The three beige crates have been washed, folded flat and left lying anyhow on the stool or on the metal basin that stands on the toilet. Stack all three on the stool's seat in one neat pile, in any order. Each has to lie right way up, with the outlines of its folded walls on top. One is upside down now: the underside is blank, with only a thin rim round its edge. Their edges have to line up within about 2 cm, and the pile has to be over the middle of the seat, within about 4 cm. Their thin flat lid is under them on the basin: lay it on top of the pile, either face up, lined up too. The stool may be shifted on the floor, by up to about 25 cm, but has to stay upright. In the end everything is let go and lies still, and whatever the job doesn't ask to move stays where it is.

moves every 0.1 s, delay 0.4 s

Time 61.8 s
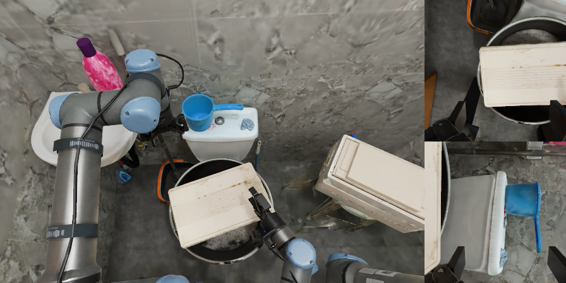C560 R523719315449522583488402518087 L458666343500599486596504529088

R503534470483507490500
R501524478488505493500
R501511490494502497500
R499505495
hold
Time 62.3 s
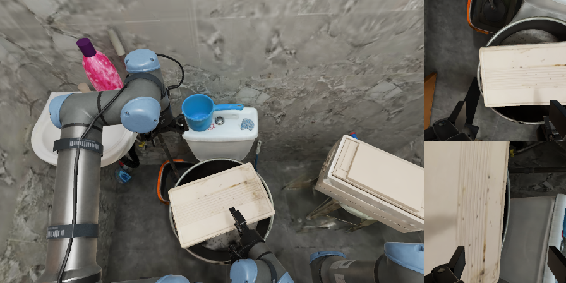C560 R514736297460554574475416548087 L458666343500599486596504529088

hold
hold
R500509500
R500517499
R501535497
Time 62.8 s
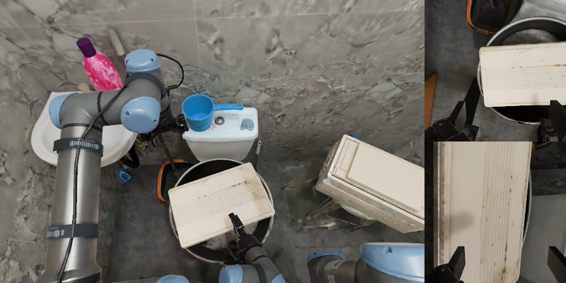C560 R514741293465562571473421555087 L458666343500599486596504529088

R501545496
R499549499
R497544503
R495531511
R494523516
R491515520
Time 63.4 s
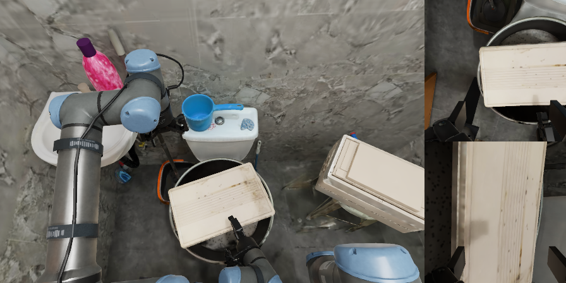C560 R514753292465562571473421555087 L458666343500599486596504529088

R491516519
R492511517502500501500
R494507515504500502500
R497495508510500505500
R500486503514500507500
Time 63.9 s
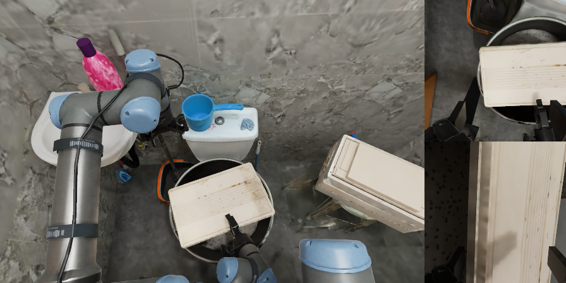C560 R511766299465562571473421555087 L458666343500599486596504529088

R502479497516500509500
R502478497516500509500
R502478497516500509500
R502478497516501509500
R502482498513501507500
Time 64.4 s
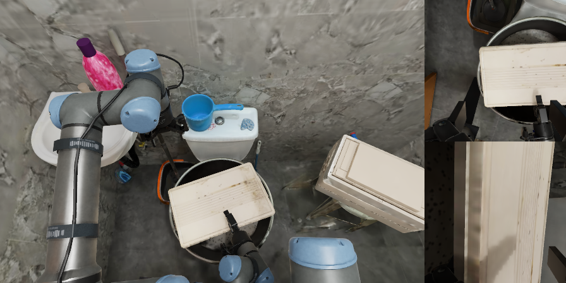C560 R509764302461547579480412543087 L458666343500599486596504529088

R502485498511500506500
R502492499506500503460
R501495500503500501460
R500498500500500500460
R500498500500500500460
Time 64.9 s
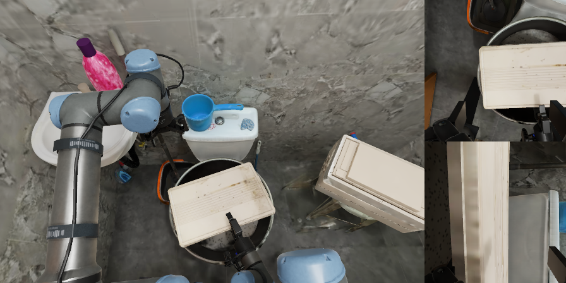C560 R510755301457523587492403522087 L458666343500599486596504529088

R500498500500500500460
R500498500500500500460
R500498500500500500473
R500499500500500500478
R500500500500500500478
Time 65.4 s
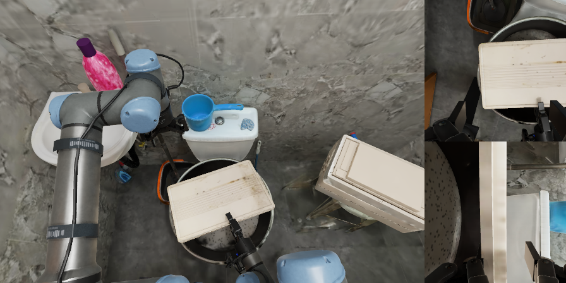C560 R510754301456521588493402520027 L458666343500599486596504529088

R500500500500500500478
hold
hold
hold
R500494501502500500490
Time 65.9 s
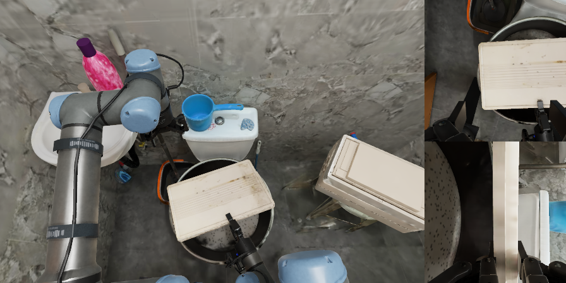C560 R510753301456521588493402520023 L458666343500599486596504529088

R501488502503500501490
R502479503505500501490
R502474504506500501490
R502476504506500501490
R502481503504500501490
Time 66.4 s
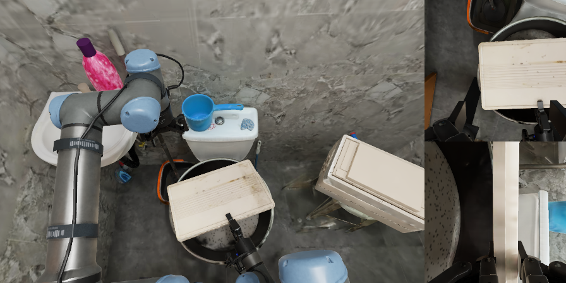C560 R510752301456520588493402519022 L458666343500599486596504529088

R502491502
R501496501
hold
hold
hold
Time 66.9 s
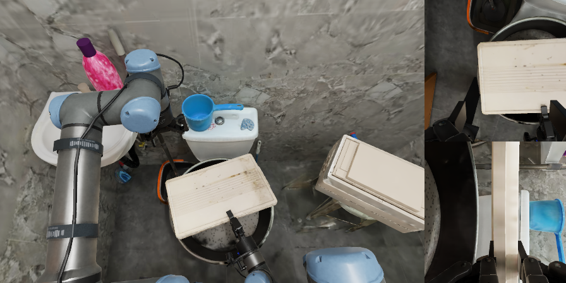C560 R510743302456512589495401511022 L458666343500599486596504529088

R503492500501501500490
R506484501501502500490
R512467501502505501490
R515456502502506501490
R524443507503508502490
R532439513504508502490
R544444523504509502490
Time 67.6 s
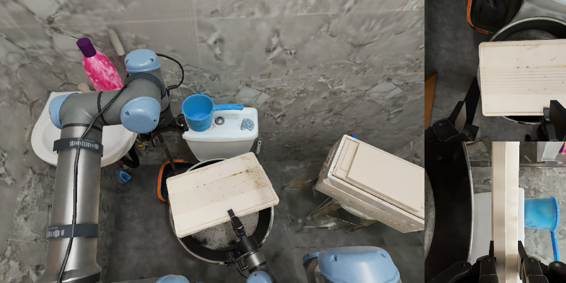C560 R513738303458511590495401510022 L458666343500599486596504529088

R549452529504508501490
R555461535503507501490
R556464536503506501490
R561468535502506501490
R563470533502506500490
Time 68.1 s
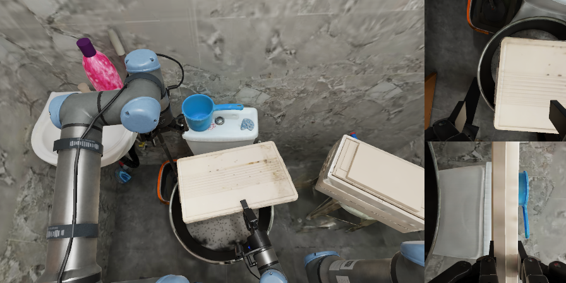C560 R526715308469506595499400506022 L458666343500599486596504529088

R567474527502505500490
R569478522502504500490
R572485515502503501490
R574489510501503501490
R576497504500503500490
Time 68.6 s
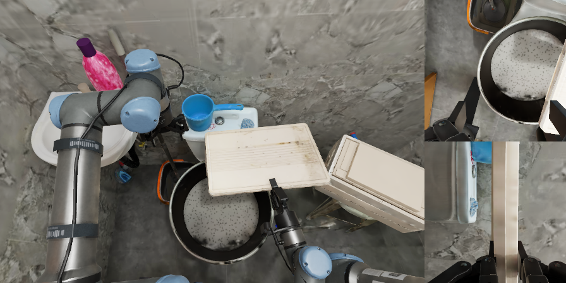C560 R555699326479502598500400501022 L458666343500599486596504529088

R576502501500504500490
R575509499500506500490
R574513498501508500490
R574519495500510500490
R573523494500510500490
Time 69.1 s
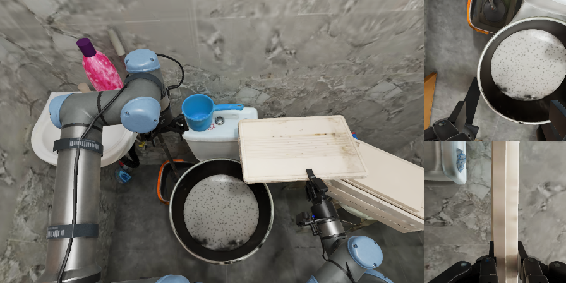C560 R586695330483500599500400500022 L458666343500599486596504529088

R571527492500511500490
R570530492500512500490
R569532491500514500490
R569533491500514500490
R568533491500514500490
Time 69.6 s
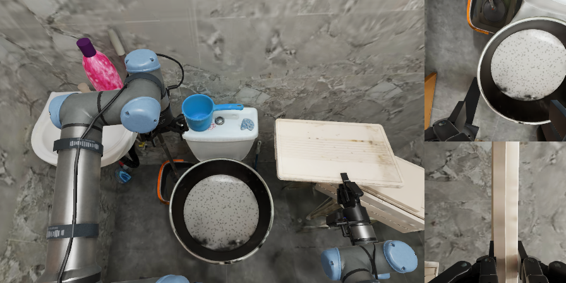C560 R622704329498500600500400500022 L458666343500599486596504529088

R569534491500514500490
R568533491500514500490
R568533491501513500490
R559528492501512500490
R551525493500510500490
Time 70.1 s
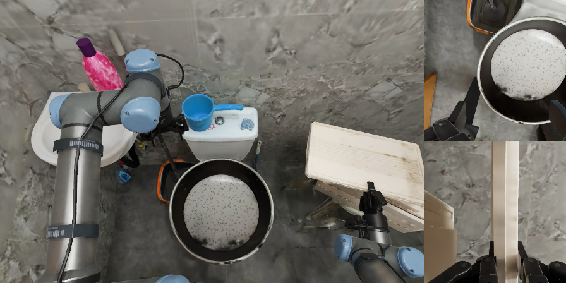C560 R650718325518500598500400500022 L458666343500599486596504529088

R536517495500508500490
R528513497500505499490
R513506499
R506502500
hold
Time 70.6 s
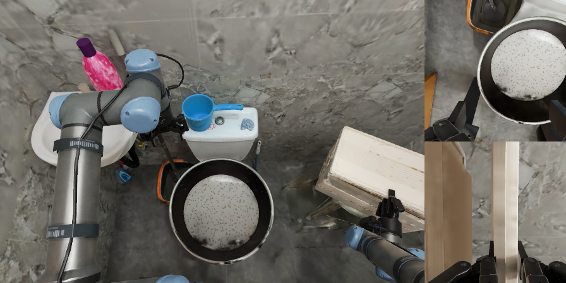C560 R677731322536500593500400500022 L458666343500599486596504529088

hold
R500506501
R500513501
R500521501
R500524500
R500523501
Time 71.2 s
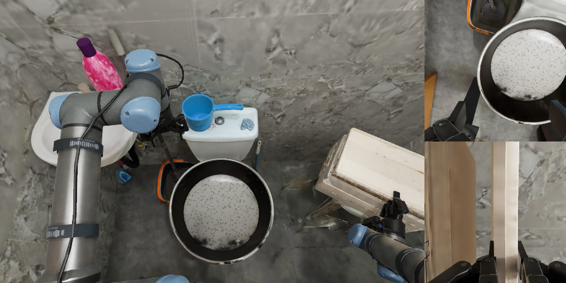C560 R682734321539500592500400500022 L458666343500599486596504529088

R500521501
R502516503
R503512506
R503505505
R501502502
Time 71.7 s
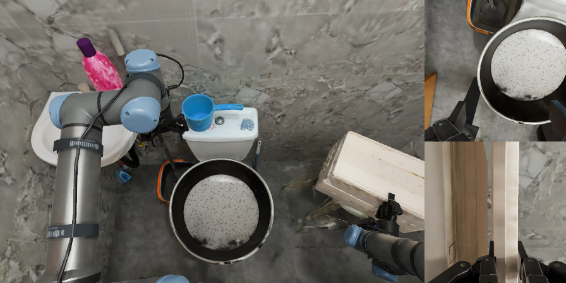C560 R682743321539500592500400500022 L458666343500599486596504529088

hold
hold
R500500500500499501514
R500500499500499500512
R497500492500499500512
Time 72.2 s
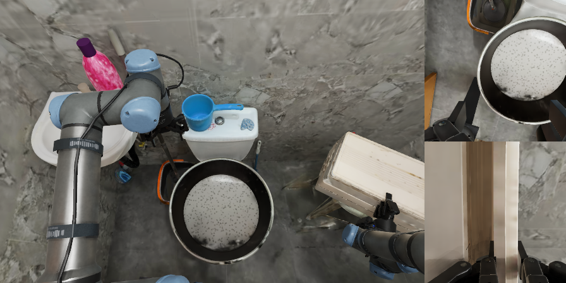C560 R683746323539499592500400500022 L458666343500599486596504529088

R495499486
R490501476
R488499472
R489499474
R492498480
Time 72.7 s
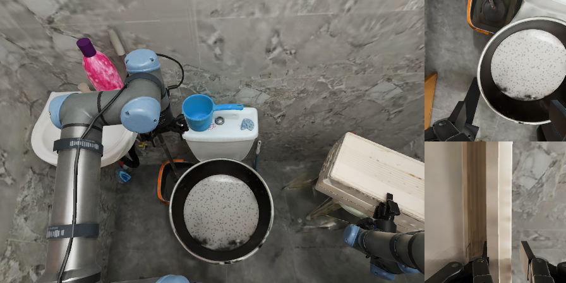C560 R683746321538499593500400500035 L458666343500599486596504529088

R496499490
R498499495
hold
hold
R498502494
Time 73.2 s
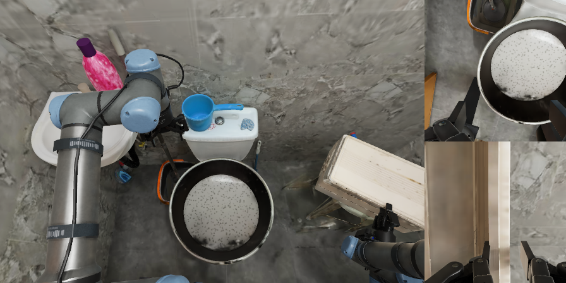C560 R678746311538500593500400500035 L458666343500599486596504529088

R495505489
R486498488
R478489492
R481483505
R490486514
R503493521
